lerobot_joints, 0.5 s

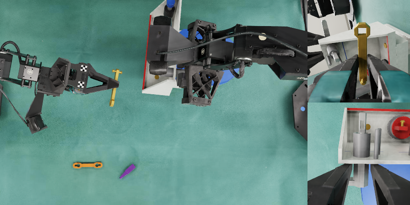R joints -5 -1 13 -4 59 1, 43 -57 193, 8 31 -95, 100 -8 6, 18. L joints 11 -14 61 32 -29 75, 21 85 160, -8 -93 -37, 17 35 -92, 10. Camera -143 22 801, 20 -4 -98, 2 -100 4
{"right_j1.pos": -4.5, "right_j2.pos": -1.3, "right_j3.pos": 13.1, "right_j4.pos": -3.8, "right_j5.pos": 58.6, "right_j6.pos": 0.8, "right_grip.pos": 25, "left_j1.pos": 10.7, "left_j2.pos": -14.5, "left_j3.pos": 61.4, "left_j4.pos": 32.3, "left_j5.pos": -28.8, "left_j6.pos": 75.2, "left_grip.pos": 14}

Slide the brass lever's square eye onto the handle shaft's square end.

{"right_j1.pos": -4.5, "right_j2.pos": -1.3, "right_j3.pos": 13.1, "right_j4.pos": -3.8, "right_j5.pos": 58.6, "right_j6.pos": 0.8, "right_grip.pos": 0, "left_j1.pos": 25.7, "left_j2.pos": 0.1, "left_j3.pos": 58.9, "left_j4.pos": 35.6, "left_j5.pos": -61.2, "left_j6.pos": 75.6, "left_grip.pos": 0}
